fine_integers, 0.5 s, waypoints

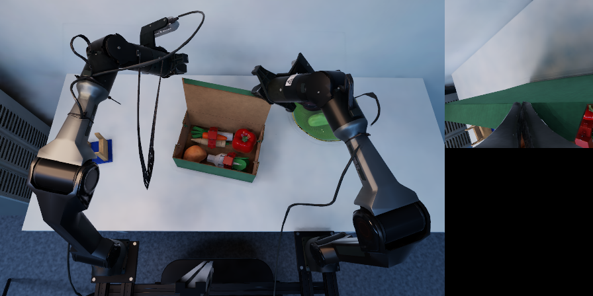R 384 -107 282, 46 47 -76, -35 -69 -64, 0. L 463 91 270, 39 -55 -74, 17 83 -53, 0. Camera -2 -2 863, 36 -2 -93, -1 -100 2
38356,-10708,28219,-23904,6582,-4439,0,46339,9071,27043,660,25794,-8065,0

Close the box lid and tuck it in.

36828,-11317,24979,-24898,6530,-3570,0,46379,9054,27022,586,25773,-8118,0
